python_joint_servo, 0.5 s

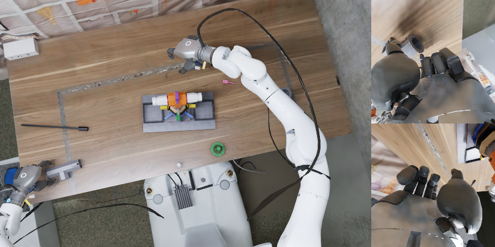R joints 23 -35 -82 -63 -5 17 30, 708 -39 237, -3 22 -98, -95 -31 -4, 49, tips -55 -130 241, -52 -191 240, -11 -127 172, 11 -127 167, 23 -134 139. L joints -32 74 156 -45 1 -48 41, 418 578 37, 2 -6 -100, 99 11 2, 59, tips -80 131 220, -79 203 222, -32 148 127, -13 151 125, 2 166 111. Camera 290 20 1384, 16 -3 -99, -21 -98 0
right.servo_j([0.406, -0.602, -1.431, -1.097, -0.083, 0.301, 0.528])
right.gripper.move(0.049)
right.move_thumb(-0.055, -0.130, 0.241)
right.move_index(-0.052, -0.191, 0.240)
right.move_middle(-0.011, -0.127, 0.172)
right.move_ring(0.011, -0.127, 0.167)
right.move_little(0.023, -0.134, 0.139)
left.servo_j([-0.559, 1.288, 2.715, -0.784, 0.025, -0.831, 0.719])
left.gripper.move(0.059)
left.move_thumb(-0.080, 0.131, 0.220)
left.move_index(-0.079, 0.203, 0.222)
left.move_middle(-0.032, 0.148, 0.127)
left.move_ring(-0.013, 0.151, 0.125)
left.move_little(0.002, 0.166, 0.111)

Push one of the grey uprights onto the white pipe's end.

right.gripper.move(0.050)
left.servo_j([-0.523, 1.275, 2.700, -0.786, 0.021, -0.806, 0.733])
left.gripper.move(0.054)
left.move_thumb(-0.079, 0.133, 0.220)
